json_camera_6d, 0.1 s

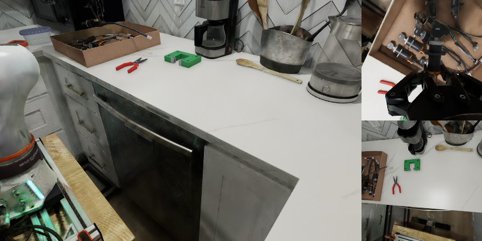R -378 -458 1072, 7 75 66, 15 -66 74, 32. Camera 392, -2 -81 -58
{"arm": {"position": [-0.378, -0.458, 1.072], "rotation": [-0.987, -0.044, 0.156, 0.146, -0.660, 0.737], "gripper": 0.032}}

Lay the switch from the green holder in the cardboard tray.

{"arm": {"position": [-0.408, -0.467, 1.075], "rotation": [-0.991, 0.109, -0.075, -0.129, -0.669, 0.732], "gripper": 0.000}}
